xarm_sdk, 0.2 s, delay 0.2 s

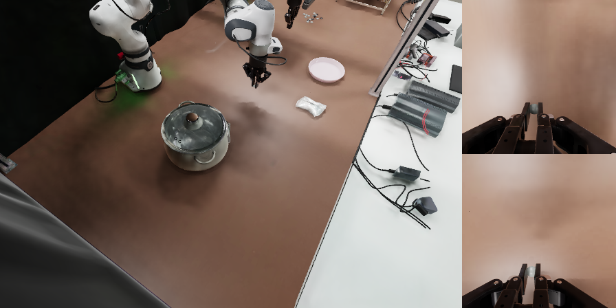R 494 -324 75, -1 0 -100, 100 -4 -1, 15. L 445 166 97, 2 0 -100, -5 -100 -1, 15. Camera 857 -1143 855, -28 47 -84, 85 52 0
right.set_servo_cartesian([494.1, -324.2, 74.8, -179.7, 0.2, 87.7])
right.set_gripper_position(141)
left.set_servo_cartesian([445.0, 166.1, 96.9, -179.7, -1.1, -2.7])
left.set_gripper_position(141)

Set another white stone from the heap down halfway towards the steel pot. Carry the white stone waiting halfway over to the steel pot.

right.set_servo_cartesian([480.1, -472.1, 72.6, -179.9, 0.1, 88.1])
right.set_gripper_position(0)
left.set_servo_cartesian([464.4, 32.0, 74.3, -179.8, -0.3, -3.2])
left.set_gripper_position(1)
